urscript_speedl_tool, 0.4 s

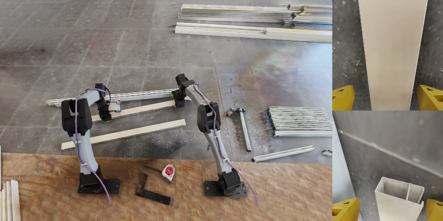R 47 905 703, -31 92 25, 22 32 -92, 64. L -393 906 603, -1 99 11, 24 11 -97, 62. Camera 910, -1 82 57, 100 2 0

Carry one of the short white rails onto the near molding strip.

speedl(in_tool([0.000, -0.002, 0.000, 0.00, 0.00, 0.00]), a=5) # right
rq_move(80) # right
speedl(in_tool([0.000, 0.000, 0.000, 0.00, 0.00, 0.00]), a=5) # left
rq_move(85) # left
